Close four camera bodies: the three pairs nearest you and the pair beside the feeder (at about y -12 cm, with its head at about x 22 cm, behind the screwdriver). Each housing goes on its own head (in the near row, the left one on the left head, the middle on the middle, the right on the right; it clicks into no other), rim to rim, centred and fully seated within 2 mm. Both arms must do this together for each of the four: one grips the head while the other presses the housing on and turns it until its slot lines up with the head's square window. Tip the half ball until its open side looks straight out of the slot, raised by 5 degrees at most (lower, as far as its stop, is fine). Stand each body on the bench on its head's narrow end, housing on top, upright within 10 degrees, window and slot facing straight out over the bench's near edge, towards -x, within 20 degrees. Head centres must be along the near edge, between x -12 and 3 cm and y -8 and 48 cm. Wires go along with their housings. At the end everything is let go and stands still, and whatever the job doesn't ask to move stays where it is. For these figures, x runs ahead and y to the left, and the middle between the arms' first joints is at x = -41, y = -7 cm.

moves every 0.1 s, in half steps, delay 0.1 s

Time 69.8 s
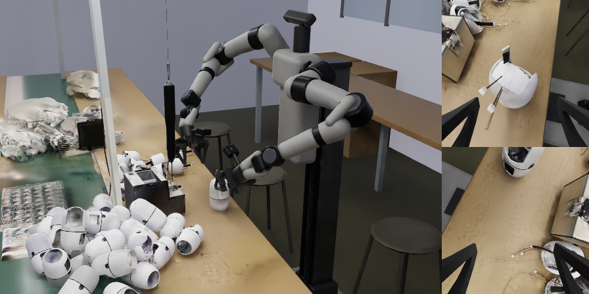C520 R475686711520585452429479432089e504598803 L505689670457563564584502555089e600608624

R481500512510482510500 L500488500483510489500
R474500516512478511500 L494482503480512489500
R478498509507486510500 L492482500486508495500
R482500508507486510500 L493488504489506495500e487492499
R481502512510482510500 L496492504484508491500e486494500
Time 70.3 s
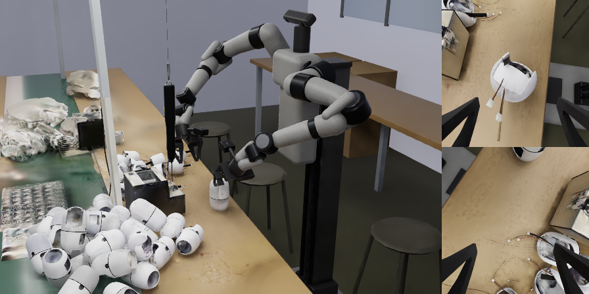C520 R471686715519590461440479423089e503597801 L506687670467575558587501549089e598606623

R474502516512478511500 L489482503480510492500
R478498509509486508500 L481478496484506499500
R479498508509486508500 L493486510490508496500
R478500512510482510500 L496494507484510491500
R471500517510480512500 L493490510480510492500
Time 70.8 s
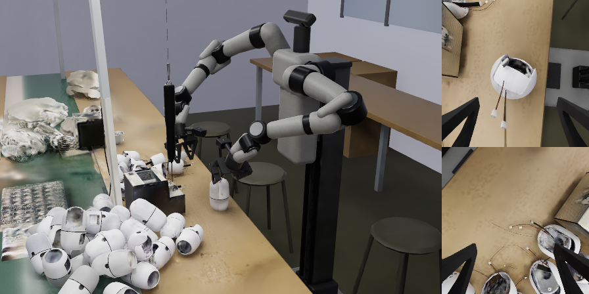C520 R467686718518594471453483414089e501596799 L505685669475584548590502543089e595607623

R479500511507486510500 L493488516490508496500e480500501
R481500509509486508500 L496492513489508495500e475492501
R478500512510482510500 L489492500481508494500
R472500515513480512500 L482486502479508496500
R479498511509486508500 L493492510489506498500
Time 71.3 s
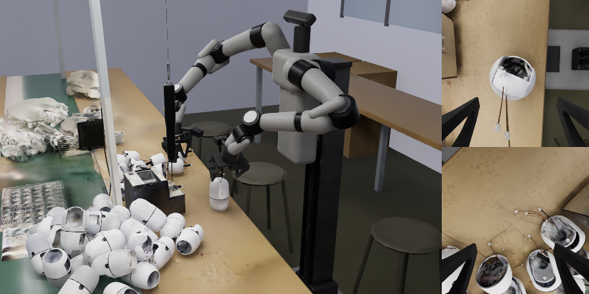C520 R461686722513597481466487407089e500596797 L504684671484592536593502536089e590610624

R481500509509486508500 L496494513489508495500e470490502
R476500514512482511500 L496494507483508492500e462484503
R471500517513480512500 L487488505479508494500
R479498508509486508500 L483486498484506499500
R481498509509486508500 L495496509487508496500
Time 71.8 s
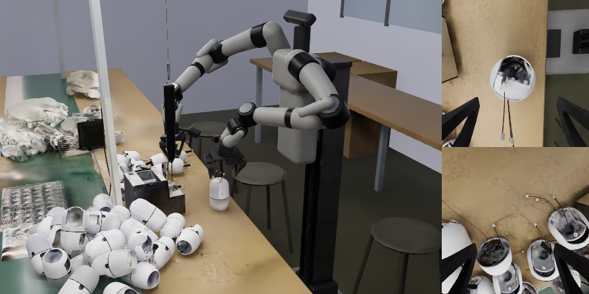C520 R456686726507599491480493402089e499595794 L502682673490596525595502530089e583610625

R476500514510482510500 L500502506481508494500e461482507
R471500517512480511500 L493498510480508495500e451476509
R479500511509486508500 L485488502486506500500
R481500509509486508500 L484490499484506499500
R478500512510484510500 L499500504483506495500
